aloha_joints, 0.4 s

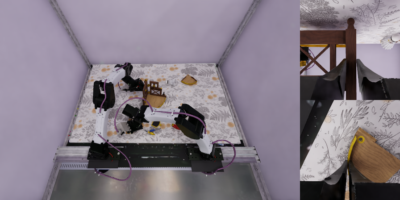R joints 67 121 88 -36 -24 -50, 138 130 26, -25 45 -86, 86 51 2, 4. L joints -13 139 118 -68 40 -92, 430 65 80, -14 -63 -77, 98 -20 -1, 18. Camera -121 10 858, 51 2 -86, 1 -100 -2
[-0.235, 2.431, 2.065, -1.192, 0.692, -1.608, 0.22, 1.162, 2.119, 1.530, -0.632, -0.425, -0.869, 0.04]

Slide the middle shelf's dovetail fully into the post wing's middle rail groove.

[-0.235, 2.431, 2.065, -1.192, 0.692, -1.608, 0.00, 1.162, 2.106, 1.529, -0.638, -0.427, -0.868, 0.00]
